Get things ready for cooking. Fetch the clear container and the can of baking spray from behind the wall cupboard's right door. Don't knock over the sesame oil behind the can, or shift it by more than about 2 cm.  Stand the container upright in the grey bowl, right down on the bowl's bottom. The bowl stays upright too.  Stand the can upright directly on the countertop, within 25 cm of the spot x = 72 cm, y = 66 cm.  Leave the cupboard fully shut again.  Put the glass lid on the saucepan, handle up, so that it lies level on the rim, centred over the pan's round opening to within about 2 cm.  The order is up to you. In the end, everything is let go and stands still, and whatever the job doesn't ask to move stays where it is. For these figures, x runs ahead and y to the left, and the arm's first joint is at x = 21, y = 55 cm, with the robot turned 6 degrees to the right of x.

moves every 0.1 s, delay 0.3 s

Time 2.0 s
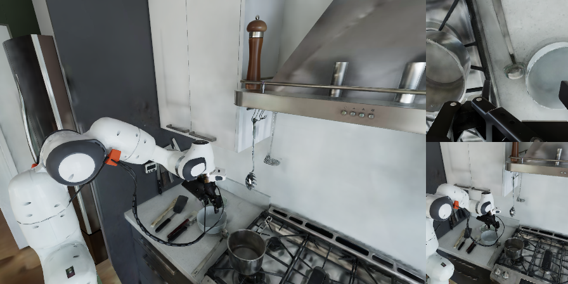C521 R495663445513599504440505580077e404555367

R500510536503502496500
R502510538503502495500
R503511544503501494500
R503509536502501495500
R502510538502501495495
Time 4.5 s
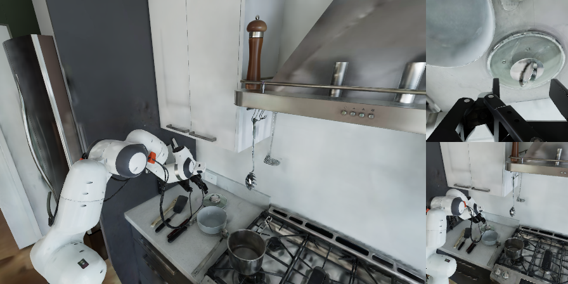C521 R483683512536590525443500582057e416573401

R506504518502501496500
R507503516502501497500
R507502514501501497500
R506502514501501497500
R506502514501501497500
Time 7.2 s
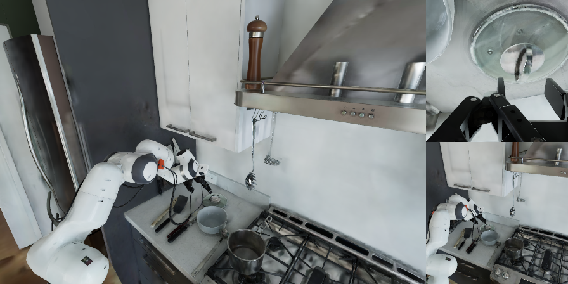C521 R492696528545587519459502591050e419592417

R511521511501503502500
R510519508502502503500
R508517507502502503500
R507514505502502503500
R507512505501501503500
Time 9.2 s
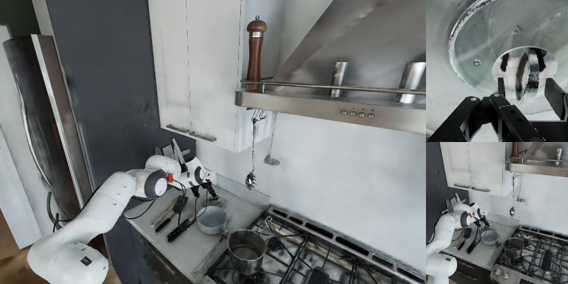C521 R502711535545588515466501594050e424613425

hold
hold
hold
R500500499500500500460
R500500499500500500460
R500500499500500500460
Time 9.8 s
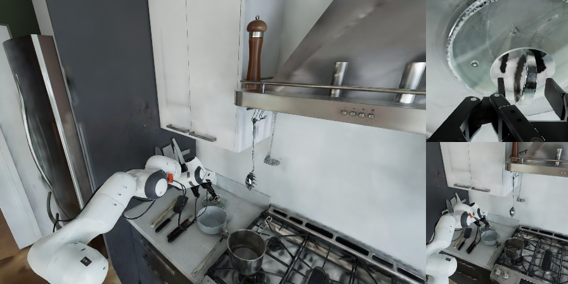C521 R501712535544589516466500594050e424613425

R500500499500500500463
R500500499500500500473
R499500500500500500482
R499500500500500500486
R499500500500500500486
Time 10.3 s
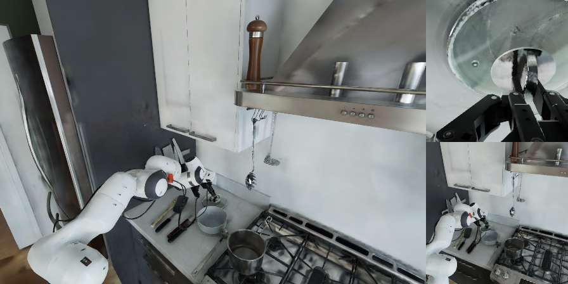C521 R501712535544589515466500594016e424613425

R499500500500500500486
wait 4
R498476498
R496453496
R488433487
R481420476
R481438474
R478447457
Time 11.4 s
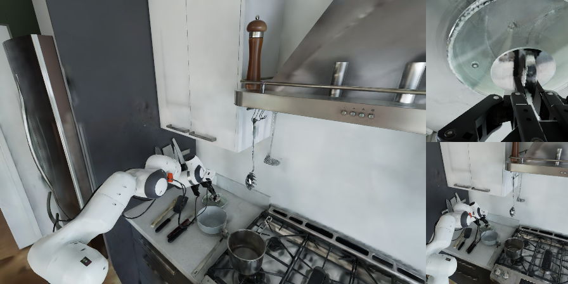C521 R501707536544588516466500594014e424611424

R477456443
R483466435
R489469432
R494472432
R497478446
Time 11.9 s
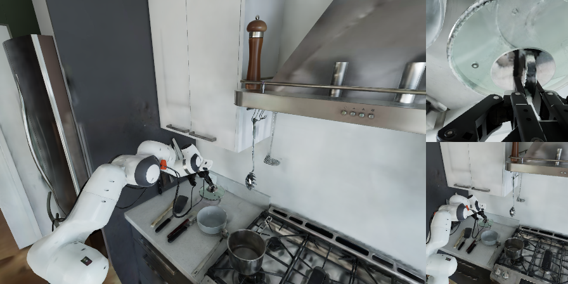C521 R496688529543589516466499594014e420593417

R498480448
R499479448
R500478445501499498490
R500479454502499498490
R500478453502499497490
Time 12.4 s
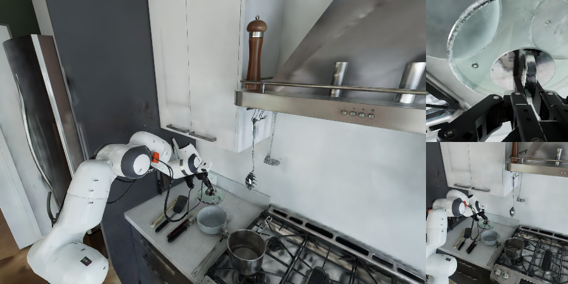C521 R495682511542590514467501594014e416578406

R500477451502499497490
R501476446502499498490
R500479455
R501478454
R502478453502499497490
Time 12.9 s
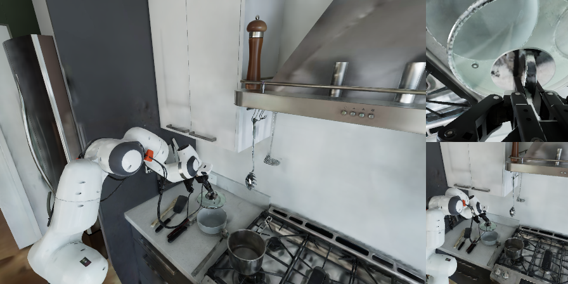C521 R496678497543589514467501594014e414569397

R503477449502499497490
R503480457502499498490
R504480456502499498490
R506479455502498498490
R508479450502498498490
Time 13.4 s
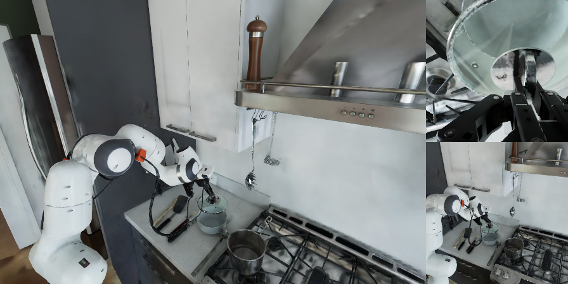C521 R498674482543589514467501595014e412563387

R507481459502499498490
R509482458503499498490
R510482458503499498490
R513483454503499498490
R511484462503499498490
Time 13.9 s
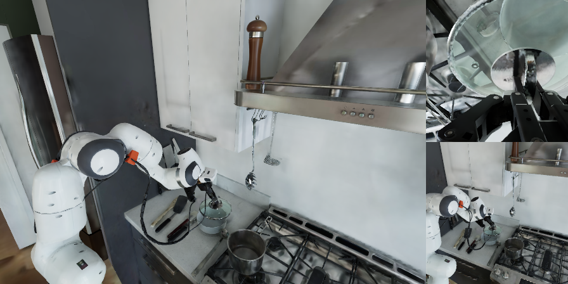C521 R502670467543590513467502594014e410559378

R513485462503500499490
R515485462503500499490
R518485459504500499490
R515486467504500499490
R517487466504500499490
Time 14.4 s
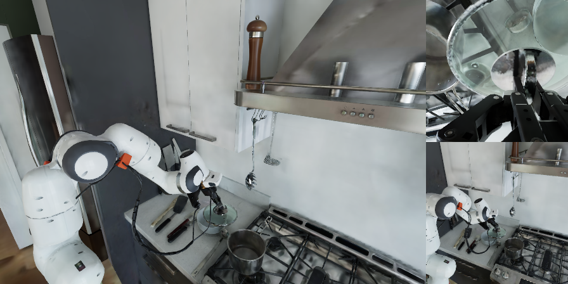C521 R508668453543589513467503594014e408556372

R520488466504499499490
R524488463503499498490
R520488470503500498490
R522488469503500498490
R523489468504500498490
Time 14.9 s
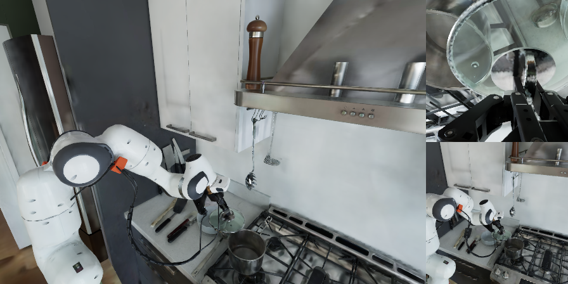C521 R515666441543590513466502594014e408556368

R526489466504500498490
R523490470503500498490
R522491473502500498490
R520491478502500498490
R520491481502500497490
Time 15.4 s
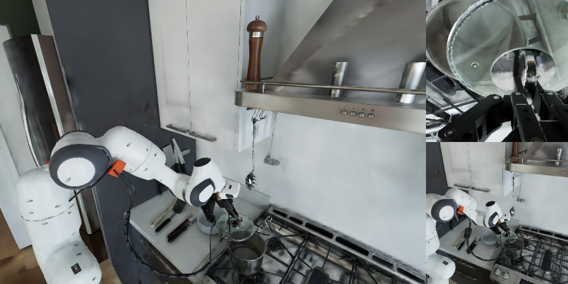C521 R524665429542590514466501594014e409556366

R520491484502501497490
R520491486502501497490
R519491488502501497490
R519491490502501497490
R519491490502501497490
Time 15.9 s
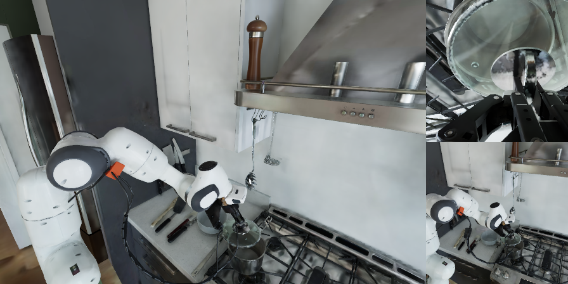C521 R528665422541590514466501594014e410556365

R519491490502501497490
R519491490502501496490
R517491492501501496490
R515491494501501496490
R513491496501501497490
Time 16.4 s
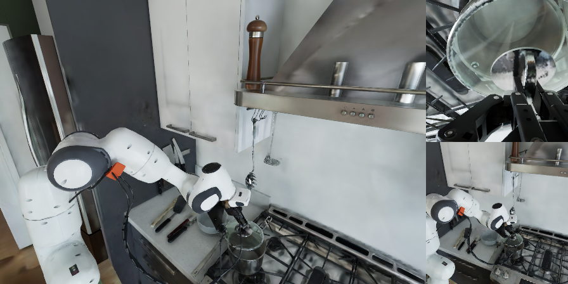C521 R531665419541590515465500594014e411556365

R513490497501501497490
R513490497501501497490
R512491497502501497490
R510492497501501497490
R507495498
R503498500
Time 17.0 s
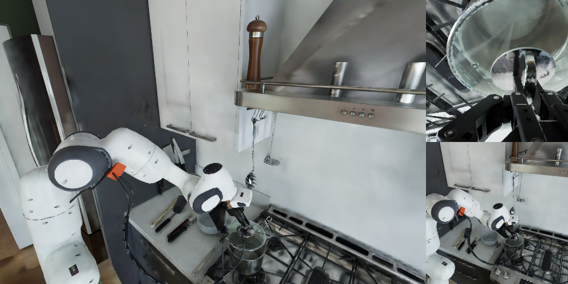C521 R533664418542589515465500594014e411556365

hold
hold
hold
hold
hold
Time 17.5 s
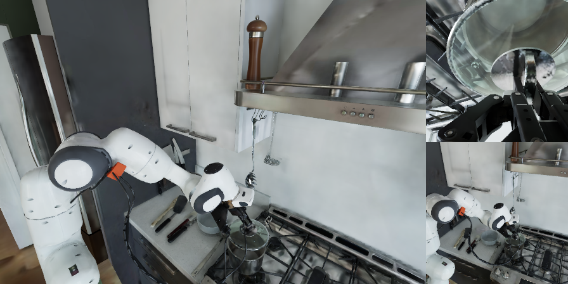C521 R535663417544588516466500594014e412556366

hold
hold
hold
hold
R498512499
R497522500
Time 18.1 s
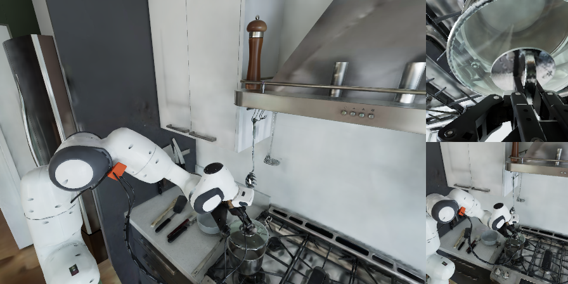C521 R535663417544588516466500594014e412556366

R495530500
R494527500
R494524500
R495520501
R495517502503501501490
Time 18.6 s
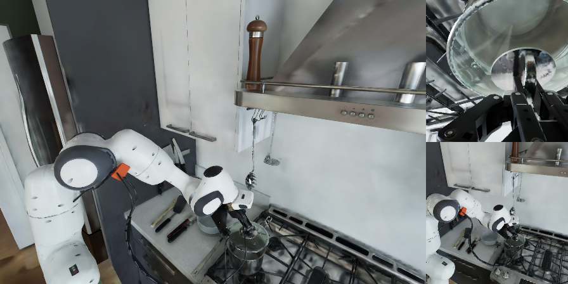C521 R535667417545588515465502594014e413557368

R495516502
R494515501
R495514500
R495513499
R495513498
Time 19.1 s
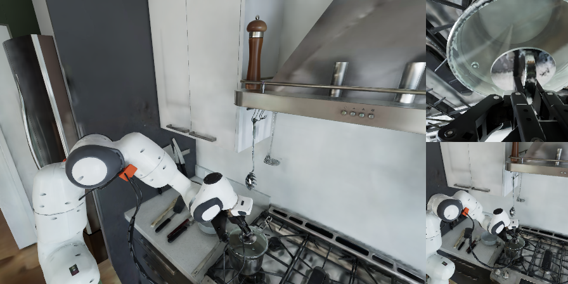C521 R535674418545588515467501594014e416559371

R495511498
R495508498
R495505498
R495503498
R495502497
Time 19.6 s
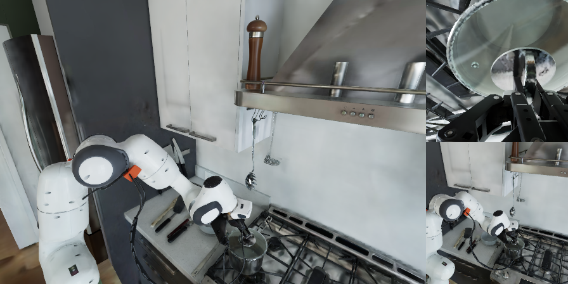C521 R535677418545588515467501594014e418560373

R496502497
R496501498
R497501498
R497500498
R497499498
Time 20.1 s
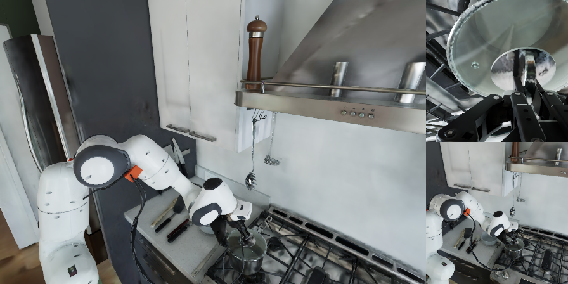C521 R535678418545588516466500594014e418560373

R497499498
R497499499
R498499500
hold
hold
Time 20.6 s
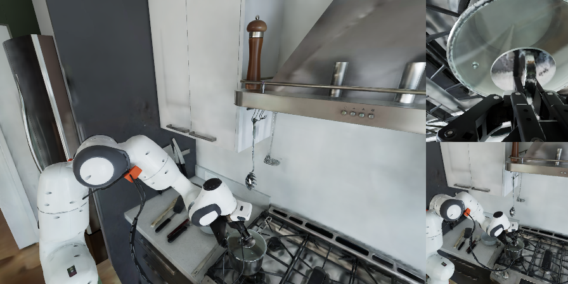C521 R534679417544588516466500594014e418560373

hold
R500500501500500500534
R500500501500500500534
R500500501500500500533
R500501500499500501524
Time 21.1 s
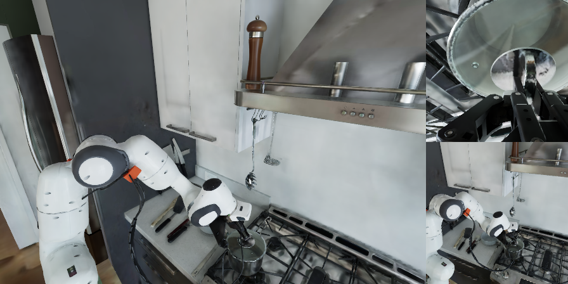C521 R534679417544588516466500594014e418560373

R499503500499500501515
R499504500499500501506
R500503500
R500503500
R501502500
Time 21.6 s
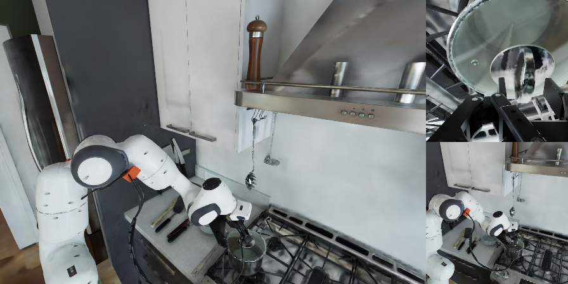C521 R534678417544588517466499594048e418559372

R501502500
R502501499
R502501499
R502501499
R496479499
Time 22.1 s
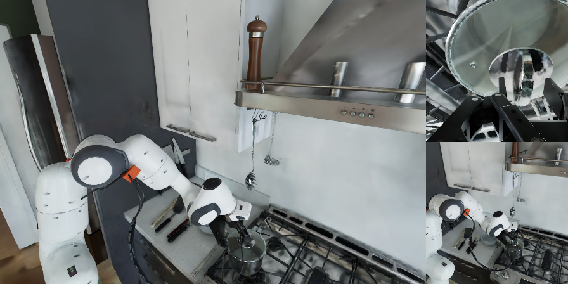C521 R533678417544588516466500594048e418559372

R490457498
R481438506505503501500
R473425514510506502500
R465427526516509503500
R460434534520511504500
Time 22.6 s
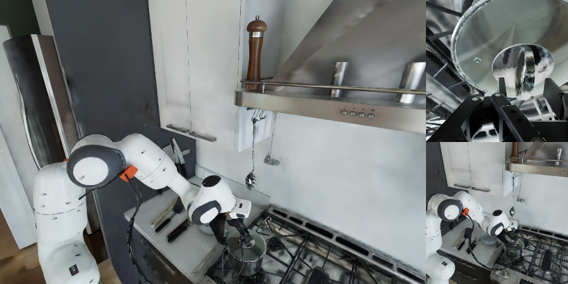C521 R533674417544589514466501594048e415558370

R456442540522513505500
R454448544523513505500
R453449545523514506500
R453449545523514506500
R453449545523514506500
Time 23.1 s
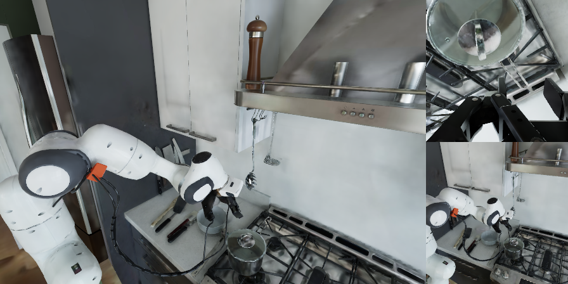C521 R523649427544586526479482596048e402553356

R453448544523513506500
R453449542522513505500
R453450541521512505500
R453451540520512505500
R454452539519512505500
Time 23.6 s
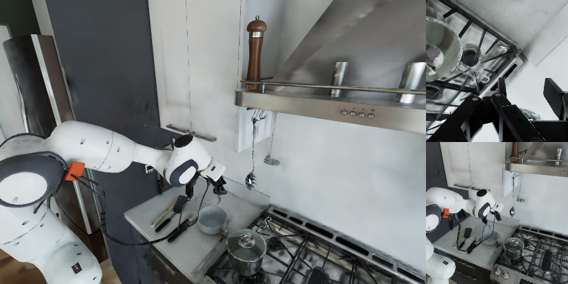C521 R508630445544580541498456590048e392553348

R455452538518512505500
R456452539517512504500
R457452539517512504500
R459450541517511504500
R460450542516511503500
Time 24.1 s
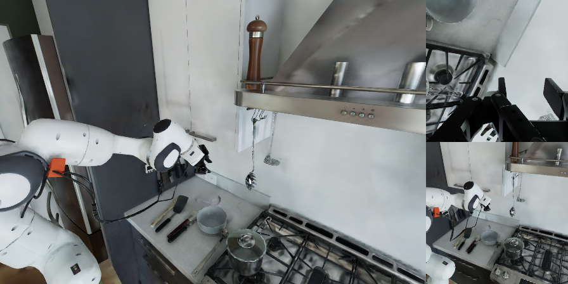C521 R491612461546572552513437576048e383554343

R461450543516511503500
R461450543516511503500
R462451543515511504500
R462451543515510504500
R462451543515510504500
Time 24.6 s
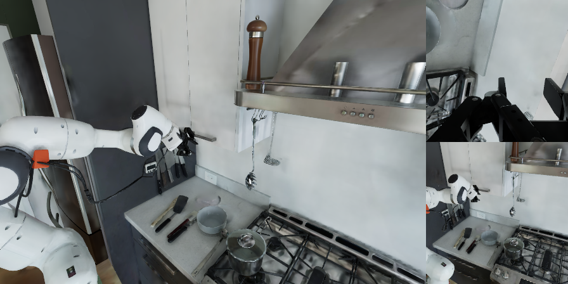C521 R473595476550563559526424560048e373555344

R475465531510508503500
R488479518505505502500
R499491507502504501500
R504496503
R504497503
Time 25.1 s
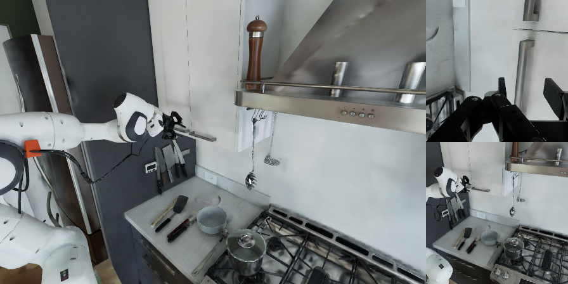C521 R458579490554555564535416543048e366556348

R501497504
R500498504
R500498504
R500499503
hold
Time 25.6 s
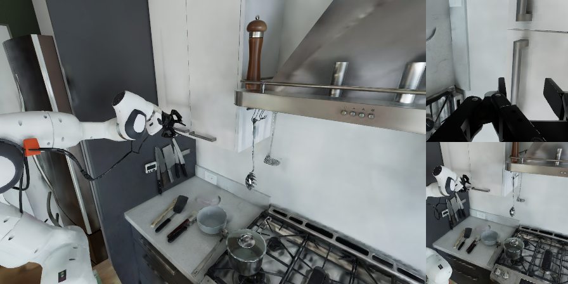C521 R459577490555555563536416541048e365557350

hold
hold
hold
hold
hold
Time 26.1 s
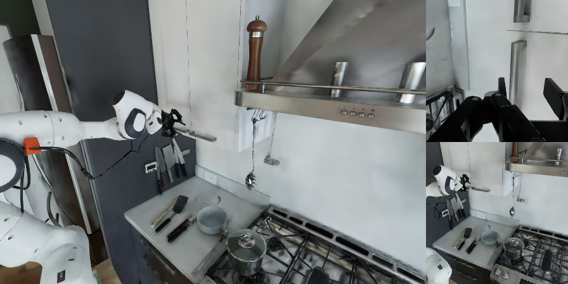C521 R459577491556554563536416541048e365557351

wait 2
R509508508501499499486
R518517516502499498486
R526523523503499497488
R526522523503499496500
R525520522503500497500
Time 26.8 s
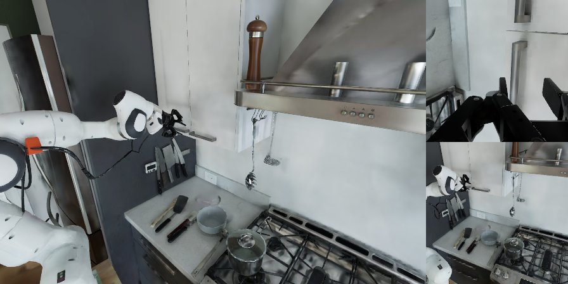C521 R459578492555555563536416541041e366556352

R520515520502500497500
R516511519502500497500
R513507517502499498500
R511505515
R509503513
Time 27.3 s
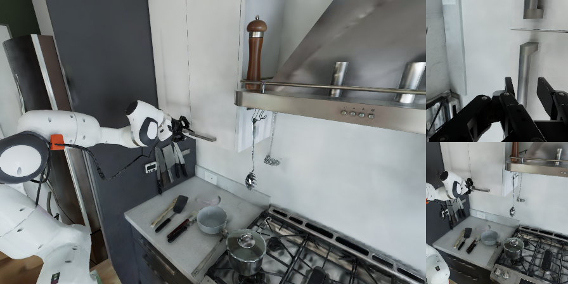C521 R468586499556552564535415539033e372555360

R508502511
R506502510
R506503510501499497500
R505503510501499497500
R504502508
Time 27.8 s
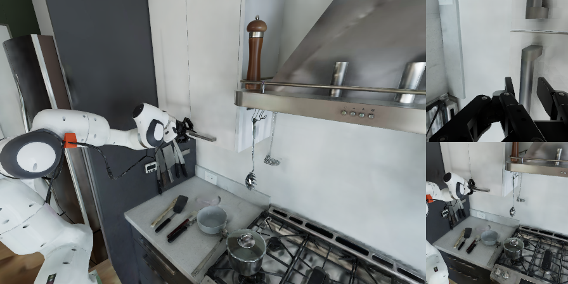C521 R472589503556552564535415538033e377554364

R503501506
R501499504
R500498503
R499498503
R499498502
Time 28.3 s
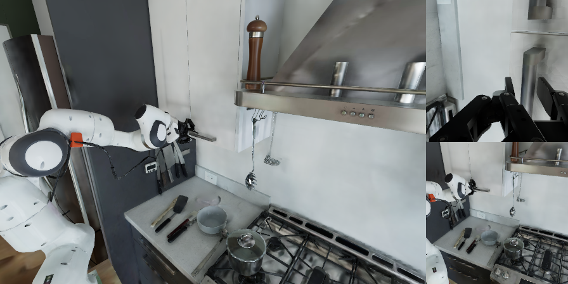C521 R473591505557552564535414538033e379554366

R499499502
hold
hold
hold
hold
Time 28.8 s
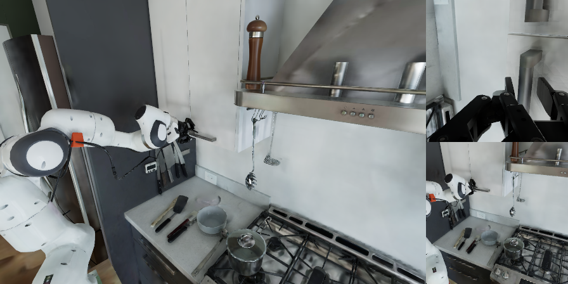C521 R473590506557550565533414538033e379554367

hold
R500501499500500500467
R500501499500500500467
R500501499500500500469
R500501499500500500479
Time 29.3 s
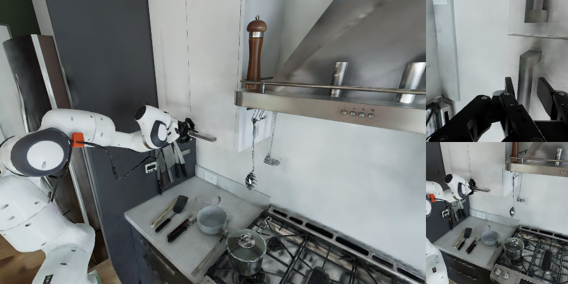C521 R473590506557550565533413538032e379554367

R501498499500500500485
R501498499500500500484
R501498499500500500484
R501498499
R501498499
R501498499
R500498499
R496498493500498499490
R491498486499496498490
R485498473498493497490
R479498462497490495490
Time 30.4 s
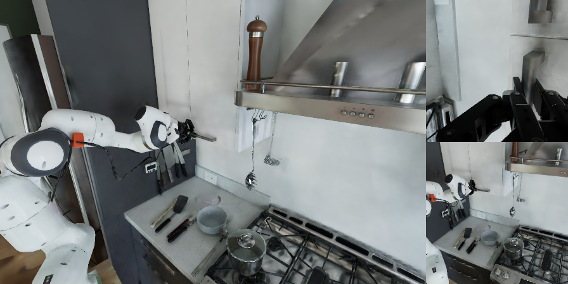C521 R473591506557550565533414538016e379554366

R477498457496490494490
R478498450496489493490
R479498446497488493490
R481498447497489493490
R485498445498489493490
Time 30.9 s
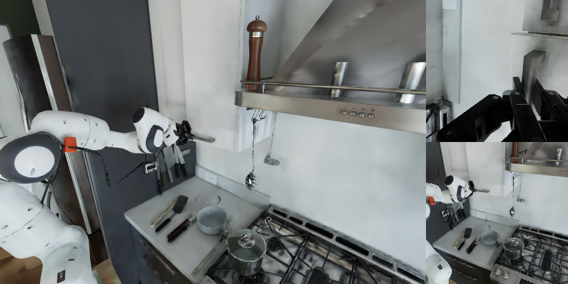C521 R469591499551550570527414543016e379554357

R488498443499488493490
R490498446499489493490
R494498444500488493490
R497498443500488493490
R499498447500488493490
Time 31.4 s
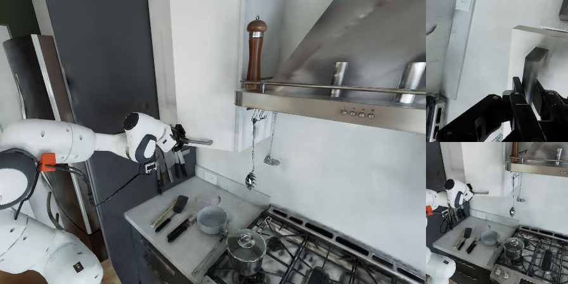C521 R464591483544549575513414549016e378555338

R503497446501488494490
R506497445501488494490
R508497449501488494490
R511497449501488494490
R514497450502487493490
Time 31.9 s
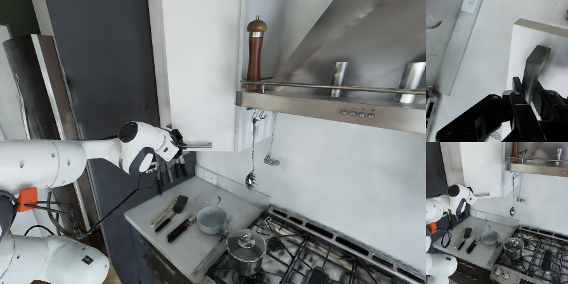C521 R464591466537546581499414550016e382562317

R515497454502488493490
R518497456502488493490
R520497457503487493490
R519497462503487493490
R521497464503486493490
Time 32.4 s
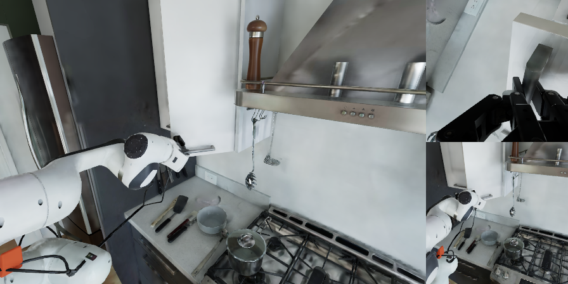C521 R469591448527543586486413548016e388574299

R523497466503485494490
R520497471502486495490
R521497474503486495490
R519497478503486495490
R516497481502487496490
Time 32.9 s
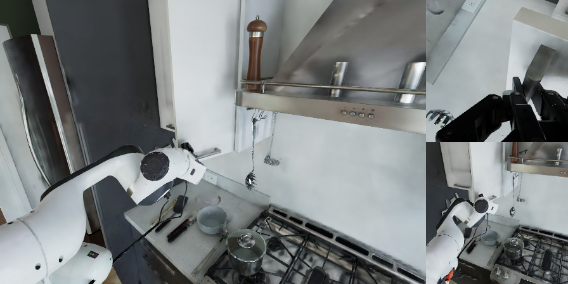C521 R480590433519537591473413541016e393587287

R513497484502488496490
R507498489501490497490
R505498491501492497490
R503498492501492498490
R503498493501493498490
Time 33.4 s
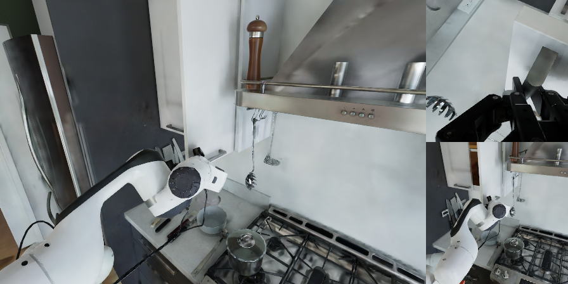C521 R490590425509533594465413534016e402594283

R503498493501493498490
R502498493501493497490
R502498493500493497490
R502498493500493497490
R500498494500494498490
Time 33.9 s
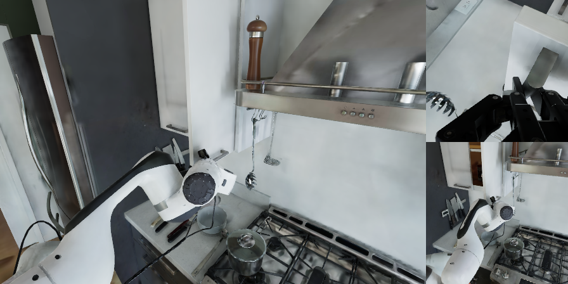C521 R494590423505531595463412531016e406597283

R498498495500495498490
R496498496500496498490
R495498497500496498490
R494498497500496498490
R494498497500496498490
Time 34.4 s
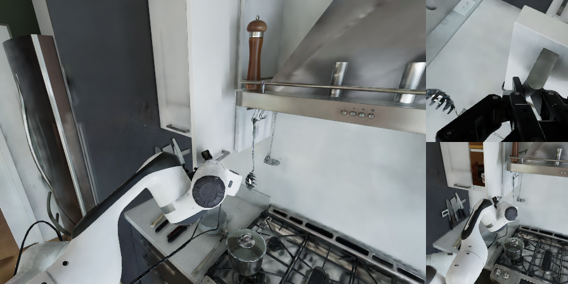C521 R496590422503530595461412529016e408598283

R494498498500497498490
R494498498500498498490
R494498498
R494498498
R494498498
